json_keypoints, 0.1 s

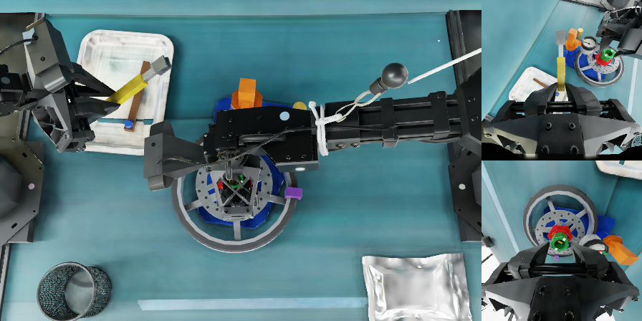R 0 15 113, 1 -2 -100, 100 4 0, 51. L 110 207 180, 29 -69 -67, -92 -38 0, 18. Camera -163 5 775, 28 1 -96, 0 -100 -1
{"right": {"points": [-0.7, 16.5, 232.8, -35.6, 13.2, 112.6, 35.5, 16.2, 112.9]}, "left": {"points": [75.9, 289.1, 260.3, 92.8, 199.6, 179.9, 127.6, 214.0, 180.1]}}

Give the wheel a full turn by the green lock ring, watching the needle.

{"right": {"points": [-1.3, 20.0, 232.8, -35.5, 12.2, 112.8, 33.2, 27.3, 112.8]}, "left": {"points": [75.9, 289.1, 260.4, 100.9, 203.0, 179.9, 119.4, 210.6, 180.0]}}
